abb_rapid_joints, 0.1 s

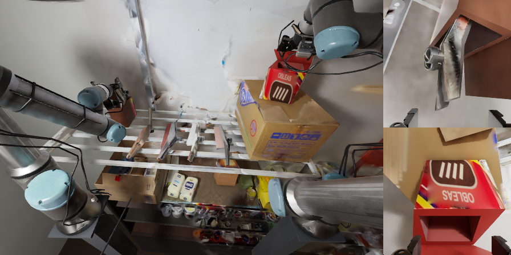R joints 89 -118 108 -121 -106 17, 432 -408 480, 63 -28 -72, 41 91 0, 88. L joints 57 -87 142 -211 -48 -29, 564 473 282, 93 21 -30, -28 94 -22, 87. Camera -253 2 679, 76 2 -65, 2 -100 -1
T_ROB_R: MoveAbsJ [89.2,-117.6,107.8,-121.1,-106.1,17.3], vmax, fine, tool0;
T_ROB_R: g_MoveTo 87.6;
T_ROB_L: MoveAbsJ [57.5,-87.2,141.6,-210.7,-47.5,-29.4], vmax, fine, tool0;
T_ROB_L: g_MoveTo 87.1;

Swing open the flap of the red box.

T_ROB_R: MoveAbsJ [89.6,-117.6,107.6,-121.5,-106.2,18.0], vmax, fine, tool0;
T_ROB_L: g_MoveTo 87.4;
